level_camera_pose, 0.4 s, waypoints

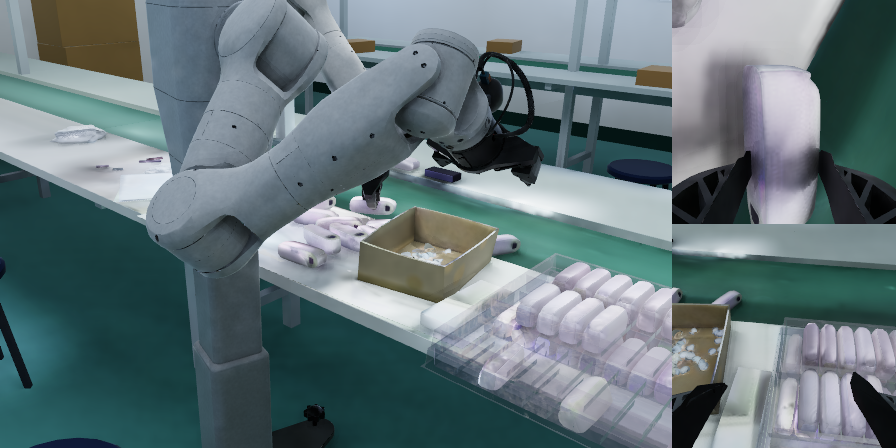R 234 269 882, 49 60 63, 79 -1 -61, 82. L 89 509 1448, 8 89 46, 17 -46 87, 44. Camera 557, 0 36 93, 100 0 0
R559567470549560563579499439082 L522627612508589546517454587044

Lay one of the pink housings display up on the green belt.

L523623612509588546517453587028
